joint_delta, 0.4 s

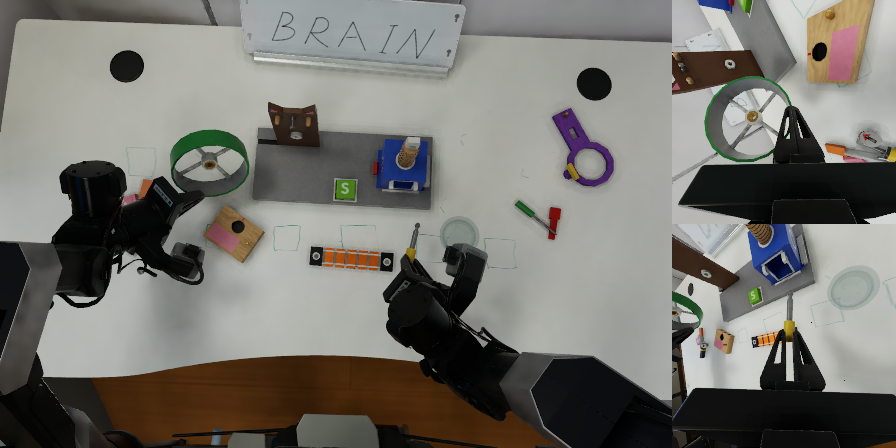R joints 52 110 -30 -37 -29 65, 287 -93 93, 70 18 -69, -25 -84 -47, 14. L joints -1 115 -37 -31 -32 121, 378 231 79, 49 -54 -68, -51 46 -73, 3. Camera 195 14 951, 17 1 -99, 3 -100 0

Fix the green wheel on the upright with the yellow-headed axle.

R513571446395549502486 L431528494441555557497
